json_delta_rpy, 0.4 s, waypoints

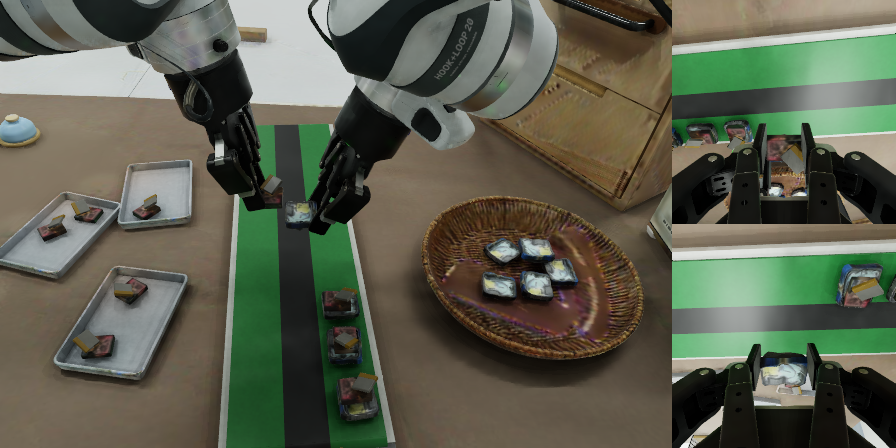R 488 -13 113, -3 42 -91, -100 -7 0, 42. L 485 61 146, -1 -26 -96, 100 0 -1, 31. Camera 6 -17 516, 75 -3 -66, -1 -100 3

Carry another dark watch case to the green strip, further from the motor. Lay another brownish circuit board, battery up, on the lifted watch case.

{"right": {"position": {"x": 2.1, "y": 12.0, "z": -2.0}, "rotation": {"roll": 0.0, "pitch": -0.1, "yaw": -0.6}, "grip": 0.02}, "left": {"position": {"x": 0.0, "y": -4.0, "z": -4.0}, "rotation": {"roll": 1.1, "pitch": -1.1, "yaw": 2.0}, "grip": 0.00}}
